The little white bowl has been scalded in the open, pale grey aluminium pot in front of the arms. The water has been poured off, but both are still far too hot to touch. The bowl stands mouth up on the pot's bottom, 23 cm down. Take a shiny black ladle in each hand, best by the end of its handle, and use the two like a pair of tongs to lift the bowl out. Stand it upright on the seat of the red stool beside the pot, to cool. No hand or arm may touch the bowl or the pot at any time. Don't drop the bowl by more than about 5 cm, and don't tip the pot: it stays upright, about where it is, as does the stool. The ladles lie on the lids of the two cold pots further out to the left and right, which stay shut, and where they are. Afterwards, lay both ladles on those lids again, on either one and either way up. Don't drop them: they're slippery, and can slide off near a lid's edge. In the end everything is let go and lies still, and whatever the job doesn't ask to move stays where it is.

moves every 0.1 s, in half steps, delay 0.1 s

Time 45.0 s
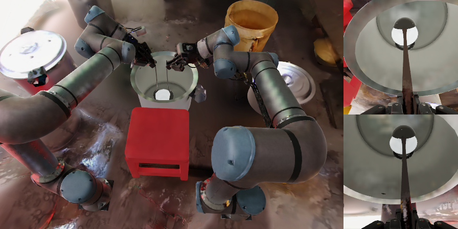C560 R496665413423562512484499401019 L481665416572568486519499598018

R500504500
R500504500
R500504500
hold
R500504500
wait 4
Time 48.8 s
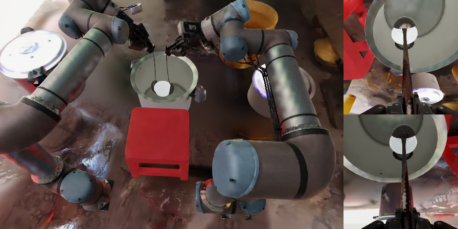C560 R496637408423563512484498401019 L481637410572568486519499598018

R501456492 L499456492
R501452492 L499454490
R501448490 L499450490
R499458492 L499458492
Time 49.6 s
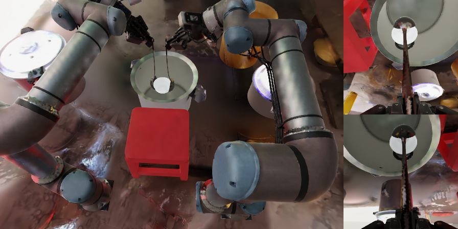C560 R496628406423563512484499401019 L481627408572568486519499598018

R501458490 L499458492
R501458490 L499458490
R501456490 L499458490
R501452488 L499454488
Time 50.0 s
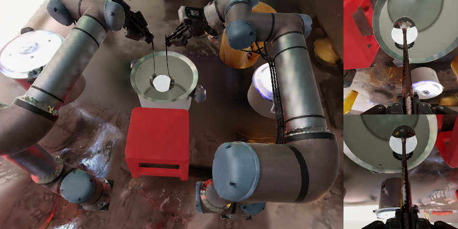C560 R496624405423563512484498401019 L481623407572568486519499598018

R501450488 L499450486
R501458490502500502490 L499460488
R501460486 L499460484
R500460482 L498462482
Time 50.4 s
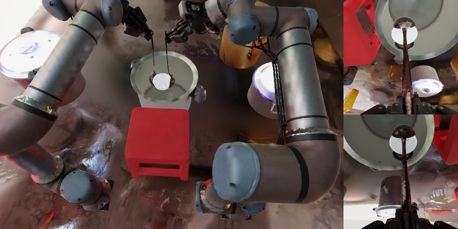C560 R496618404423562512484498401019 L481618406572568486519499598018

R500458476 L498460476500500498490
R500456474 L500458474
R499458470 L499458470
R501458466 L499458466
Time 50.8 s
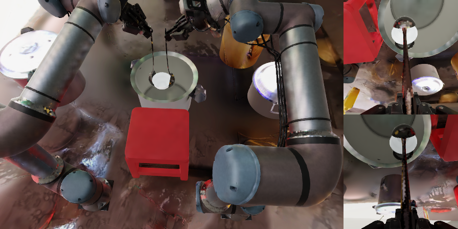C560 R496614401423562512484499401019 L481614403573567486519499598019

R501460464 L499460464
R501462462 L501462462
R501470470 L499470470
R499472468 L499472468
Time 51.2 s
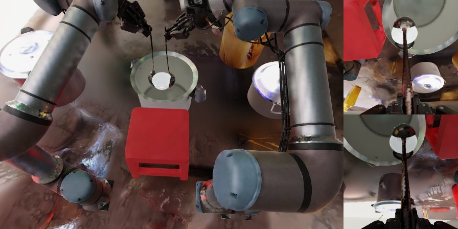C560 R496611397422562512484499401019 L481610399573567486519499598019

R501472466 L499472466
R501470464 L499472462
R501470460 L498472458
R501474468 L499478466
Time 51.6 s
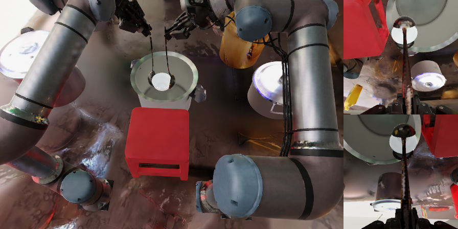C560 R496608393422562512484499401019 L481607395573567486519499598019

R501476466 L499480466
R501476464 L499480464
R501474460 L499478460
R500472458 L498476458
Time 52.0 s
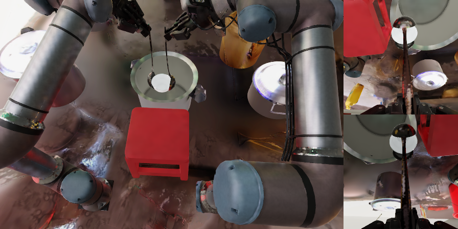C560 R496605389422562512484499401019 L481604391573567486519499598019

R499478466 L499482466
R499478466 L499480464
R499476464 L499480464
R501474460 L499478460
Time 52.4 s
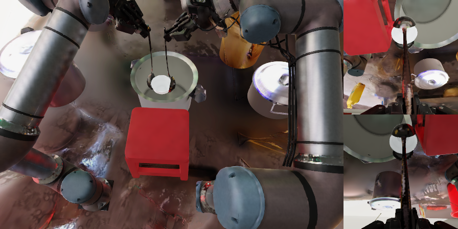C560 R496603385422562512484499401019 L481602387573567486519499598019

R500472458 L498478458
R501478466 L499482466
R501478464 L499482464
R501480462 L499484462
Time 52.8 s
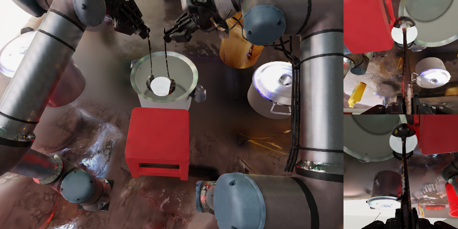C560 R496600380422562512484499401019 L481599382573567486519499598019

R500478458 L498482458
R500478456 L498482456
R501482466 L499486464
R501486464 L499488464
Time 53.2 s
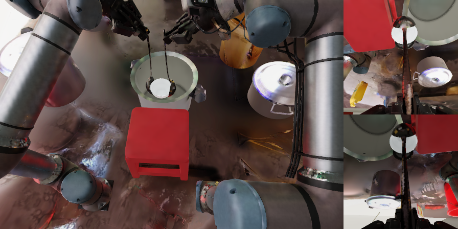C560 R496598376422562512484499401019 L481598378573567486519499598019

R501490462 L499492462
R500492456 L498492456
R500492452 L498494454
R501494462 L499494462
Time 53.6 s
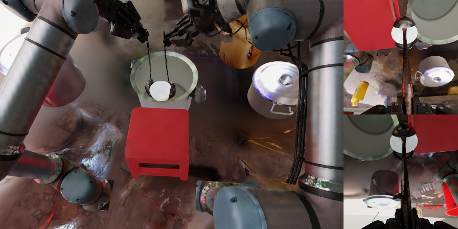C560 R496597371422562512484499401019 L481597373573567486519499598019

R501494462 L499496462
R501496460 L499498460
R500498456 L498498456
R500498452 L498498452
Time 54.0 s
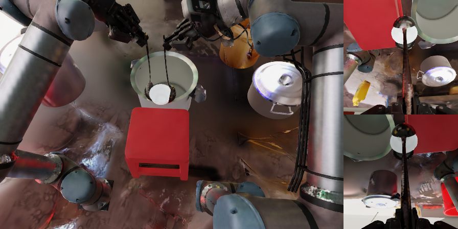C560 R496597367422562512484499401019 L481596369573567486519499598019

R501498462 L499498462
R501498460 L499500462
R501498460 L499500460
R500498456 L498500456
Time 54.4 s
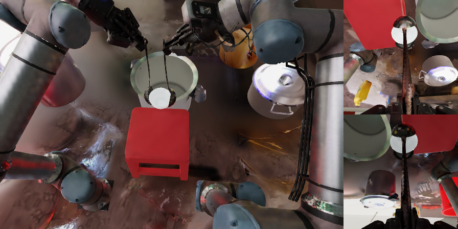C560 R496597361422562512484499401019 L481596363573567486519499598019

R500498452 L500500452
R501498462 L499500462
R501500460 L499500462
R501502460 L499502460
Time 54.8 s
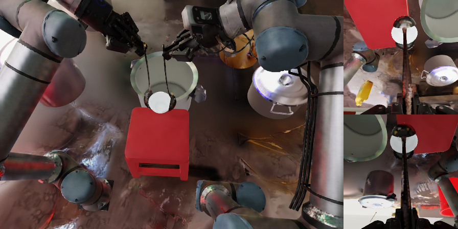C560 R496597356422562512484499401019 L481596358573567486519499598019

R500504456 L498502458
R500504454502500502490 L498504456
R499502464 L499504464
R499506466 L499508468
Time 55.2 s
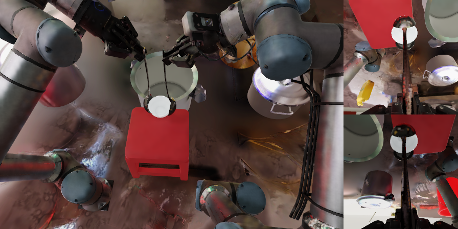C560 R496597351422562512484499401019 L481597353573567486519499598019

R499510470 L499512470
R500514472 L500514472
R500516474 L500516474
R500516474 L500516474
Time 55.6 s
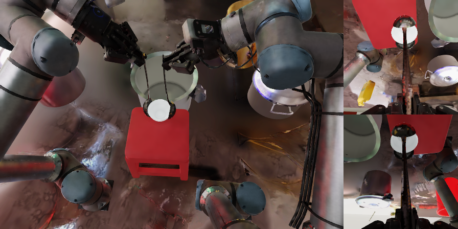C560 R496599348422561512484500401019 L481598350573567486519499598019

R500514476 L498514478
R500512482 L498512482
R501512484 L499512484
R501512486 L499512486
